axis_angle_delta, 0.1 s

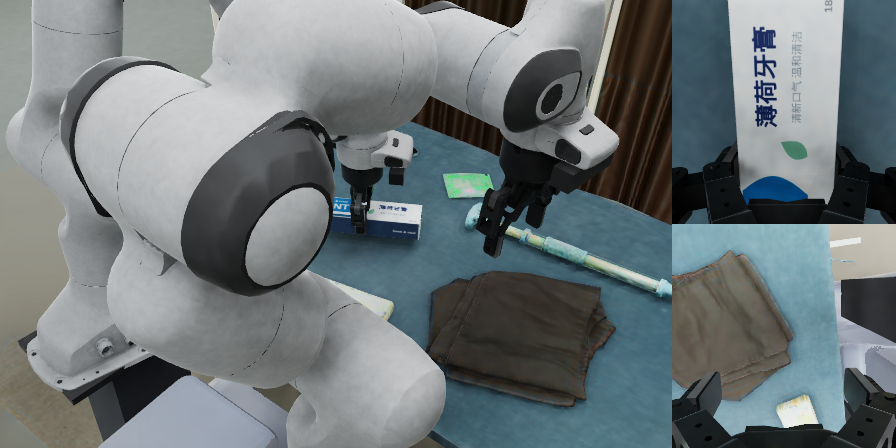R 326 -258 299, -4 2 -100, -100 5 4, 85. L 457 121 48, 12 6 -99, -82 -56 -13, 55. Camera -364 -608 922, 55 54 -63, 70 -72 0

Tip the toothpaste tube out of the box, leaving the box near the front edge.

left position: -0.4 0.5 1.2; rotation: 0.11 0.96 -0.27 1.0; gripper: 5.5
